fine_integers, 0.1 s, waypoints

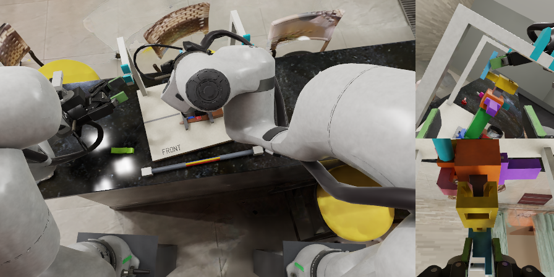R 517 88 256, 65 20 -73, -28 96 1, 22. L 458 253 213, 48 -86 16, -78 -34 52, 86. Camera 75 5 917, 32 2 -95, 4 -100 -1
51746,8752,25569,-3384,23729,1531,2151,45773,25349,21300,14900,-3816,12415,8550

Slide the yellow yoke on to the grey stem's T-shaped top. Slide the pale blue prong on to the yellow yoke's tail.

50289,8374,25574,-3611,23756,1474,25,45807,25342,21225,14939,-3812,12390,8560
